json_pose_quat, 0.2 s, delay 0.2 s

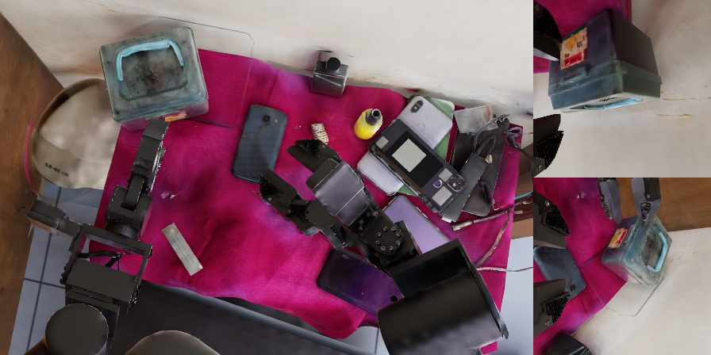R 361 39 137, 36 70 -62, 89 -45 2, 36. L 362 229 90, 98 3 -22, 22 -12 97, 62. Camera 200 9 1060, 14 5 -99, 32 -95 0
{"right": {"position": [0.361, 0.039, 0.137], "rotation": [0.222, -0.765, -0.476, -0.374], "gripper": 0.036}, "left": {"position": [0.362, 0.229, 0.090], "rotation": [0.404, 0.577, 0.526, 0.477], "gripper": 0.062}}

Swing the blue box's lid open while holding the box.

{"right": {"position": [0.364, 0.048, 0.137], "rotation": [0.228, -0.758, -0.487, -0.369], "gripper": 0.035}, "left": {"position": [0.366, 0.228, 0.089], "rotation": [0.416, 0.557, 0.537, 0.478]}}
